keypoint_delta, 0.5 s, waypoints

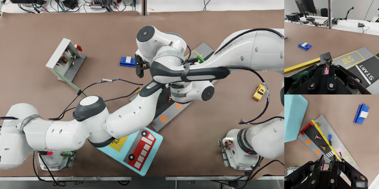R 95 814 406, 25 97 2, -8 0 100, 36. L 196 899 494, -23 65 72, 95 1 30, 11. Camera 1045, -1 94 34, 100 1 0

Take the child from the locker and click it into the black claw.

R501500500499500496499500505 L500502499489501496510501503
